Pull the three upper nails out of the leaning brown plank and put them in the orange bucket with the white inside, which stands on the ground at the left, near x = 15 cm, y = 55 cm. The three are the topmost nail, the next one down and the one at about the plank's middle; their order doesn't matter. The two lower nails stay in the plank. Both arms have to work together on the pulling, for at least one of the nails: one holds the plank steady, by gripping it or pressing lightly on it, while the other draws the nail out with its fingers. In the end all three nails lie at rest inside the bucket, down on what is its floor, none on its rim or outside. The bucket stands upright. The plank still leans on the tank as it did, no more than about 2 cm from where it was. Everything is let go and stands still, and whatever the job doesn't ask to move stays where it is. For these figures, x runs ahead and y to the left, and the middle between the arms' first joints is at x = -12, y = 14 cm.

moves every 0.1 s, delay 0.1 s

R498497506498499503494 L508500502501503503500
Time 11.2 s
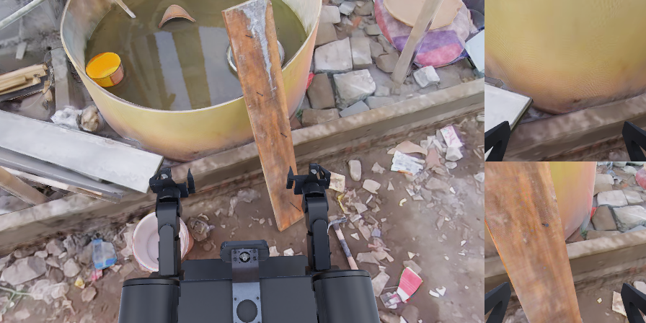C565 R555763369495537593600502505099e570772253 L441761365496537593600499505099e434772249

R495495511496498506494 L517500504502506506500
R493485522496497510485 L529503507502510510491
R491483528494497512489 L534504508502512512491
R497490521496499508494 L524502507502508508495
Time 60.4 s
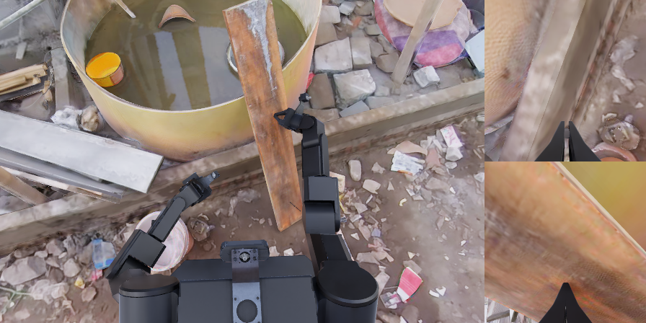C565 R531762422433548557563577510000e569748317 L459805369514581558560539430003e404754279

R497502503 L402582405475477506497e469496433
R497502503 L429560428481486507497e478494455
R497502503 L443541439485488506497e484492466
R497502503 L452525451489487503497e487492472
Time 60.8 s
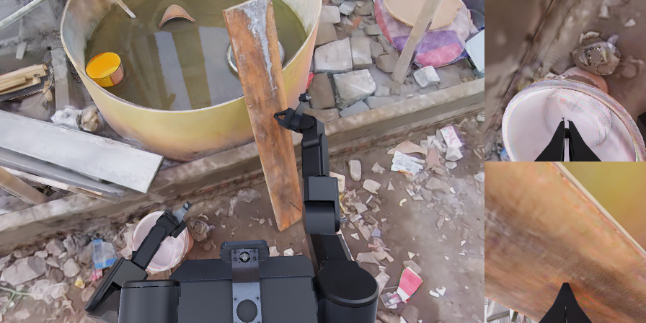C565 R531762422433548557563577510000e569748317 L430831337498594533575524438003e395753258

R497502503 L445528438487487506497e485489466
R497502503 L456525446488492506497e488490475
R497502503 L484510480495497502497e496497492
R497502503 L498499504
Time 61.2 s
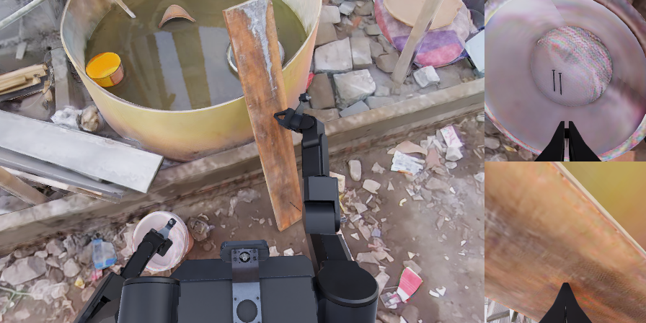C565 R531762422433548557563577510000e569748317 L414839317489598518582519446003e391750249

R497502503 L501498506
R497502503 L501499506
R497502503 L501499506
R497502503 L501499506
R497502503 L501499504
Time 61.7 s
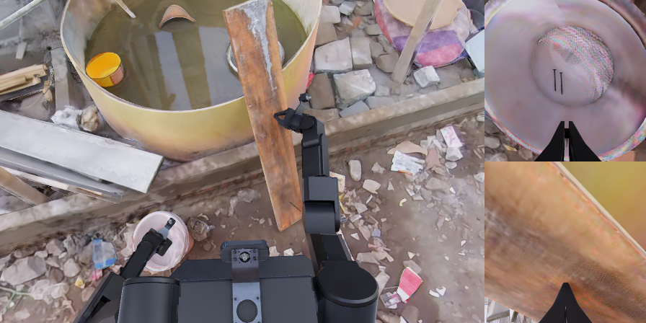C565 R531762422433548557563577510000e569748317 L414839318489598519582520446003e391749249

R497502503
R497502503
R497502503
R501495497 L495509500500498499497
R505489490 L490518501500496499497
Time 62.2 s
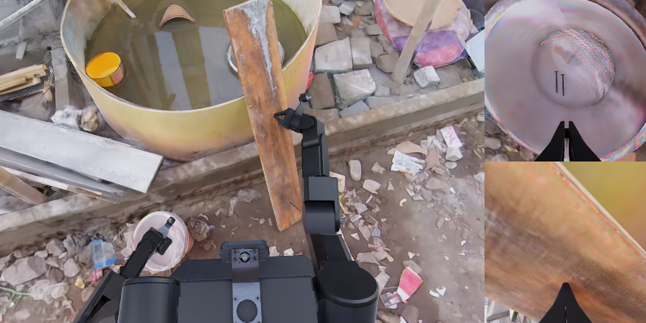C565 R531762422433548557563577509000e569749316 L414839319489597520582520446003e391750250

R507482486 L485529500500495500497
R508479485 L486535500500494499497
R507484488 L488532497498495500497
R509485489 L489534496498497501497
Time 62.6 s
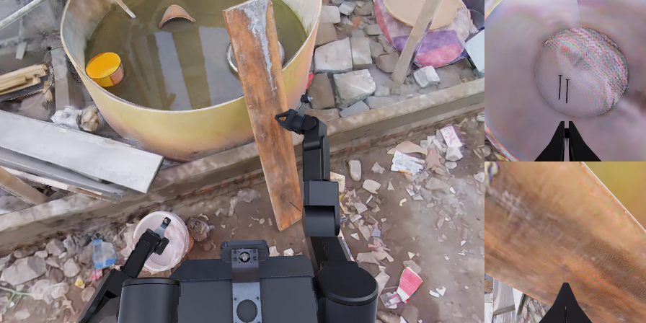C565 R531757417433549556563577508000e569751314 L408848320490597521586519452003e394752253

R511486488 L492537498499498501497
R513486489 L496539495498498501497
R510490494 L499537493497499501497
R507494498 L499532492497500501497
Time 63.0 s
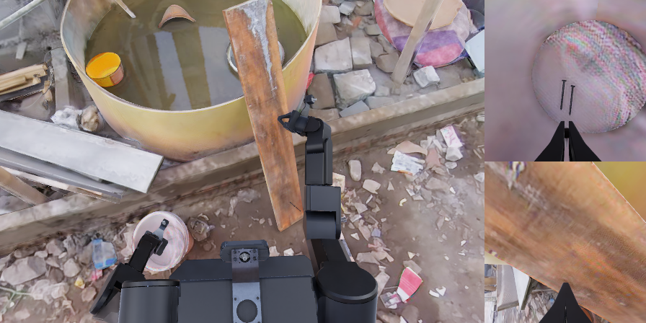C565 R533753413433548556563577509000e570753311 L405860321490597522588519456003e399756259

R504498499 L499527493
R504499499 L500522494
R504499499 L502518494
R503500499 L503515495
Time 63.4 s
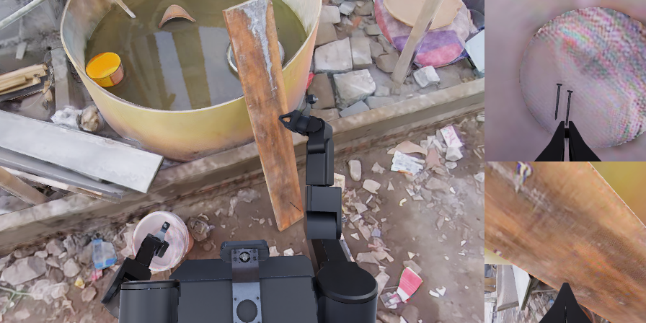C565 R535752413433548557563577509000e570753311 L404869320489597521588519456003e404759266

L503512496
L503511497
Re506498500 L503511497
Re507498500 L503511497
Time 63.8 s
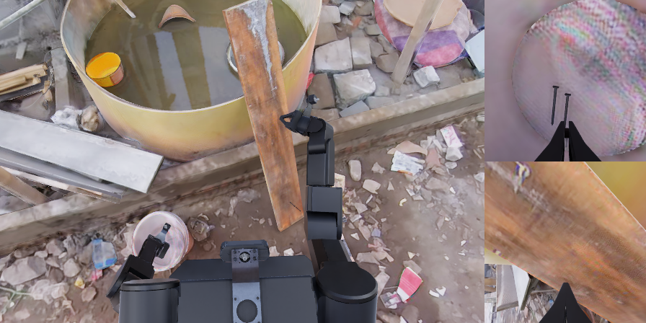C565 R535752413433547557562578509000e571753311 L404872320489597521588519456003e407759270

L503510497
R498501500 L503508496
R496500500 L503505496498501501521
R496500500 L504503497499502500521
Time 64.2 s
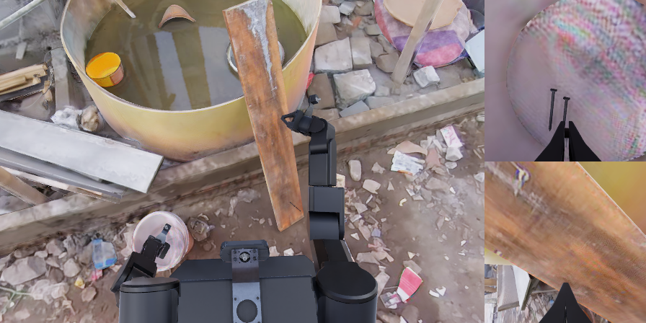C565 R536752413433548557563577509000e572753311 L404875320489597520588519457005e409760273

R497500500 L505502499500502500518
L504502499
L504502499
L504501499
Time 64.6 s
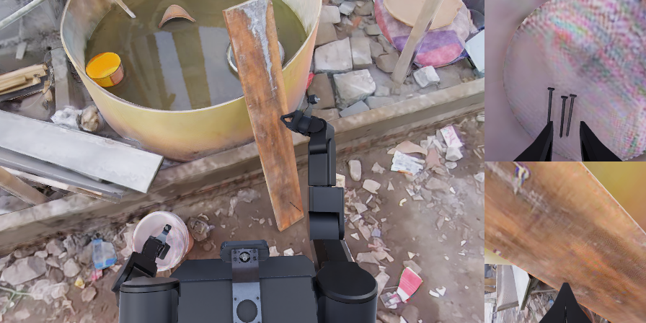C565 R535752413433548557563577509000e572753311 L404875319489597520588519456023e410760273

L502500500
hold
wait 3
L501490500
L501480499
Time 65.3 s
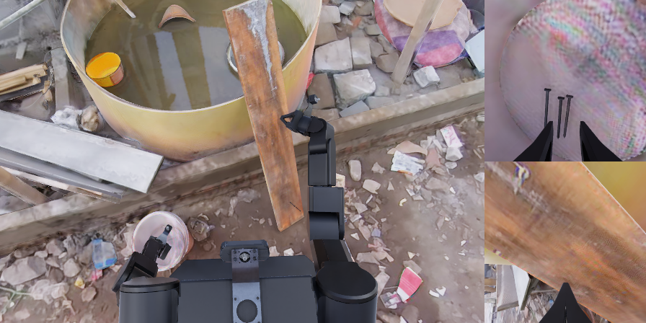C565 R535752413433548557563577509000e572753311 L405875320489597519587519455023e409760272

L501464499
L494454498
L498444504503500499500
L504441508504501498500
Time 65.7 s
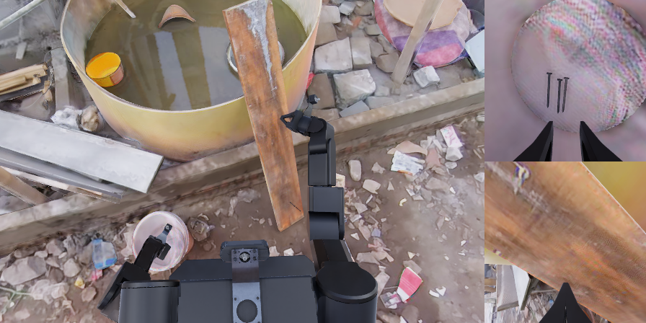C565 R535752413433548557563577509000e572753311 L406863317488598516587518454023e401757260

L506441508504501498500
L502444504503500499500
L501455503503500499500
L500465503
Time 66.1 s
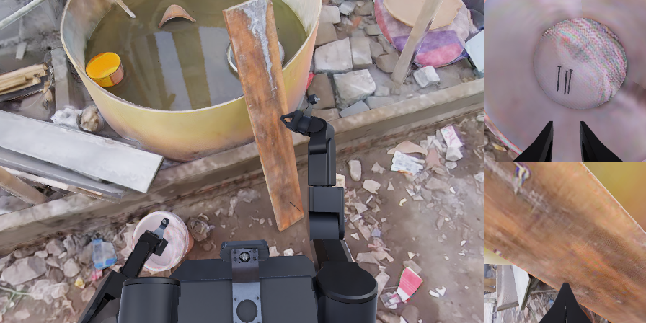C565 R535752413433548557563577509000e572753311 L409843318489598518587518455023e393751250

L499481501
L496492500
L494498498
L494499497
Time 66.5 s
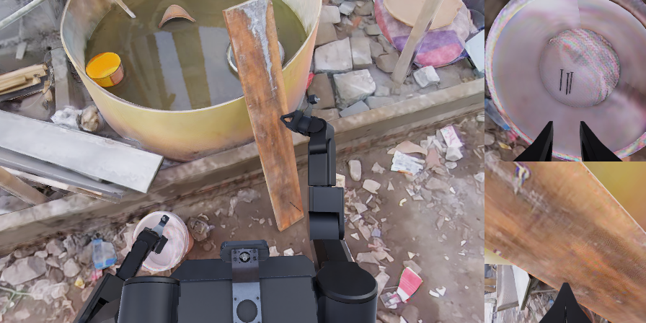C565 R535752413433548557563577509000e572753311 L410837320490597521587518454023e390749247

L494499497
L494499497
L494499498
L496499500
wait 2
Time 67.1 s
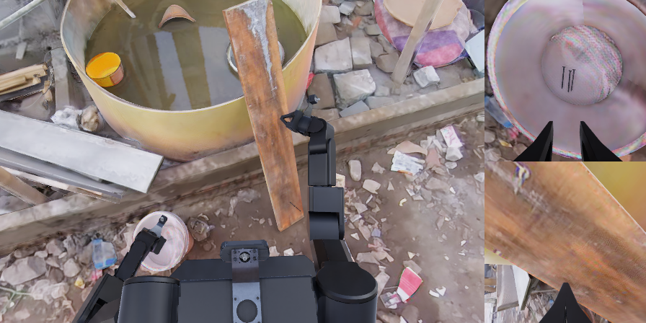C565 R535752413433548557563577509000e572753311 L409836319490597520587519455023e390748247

hold
hold
hold
hold
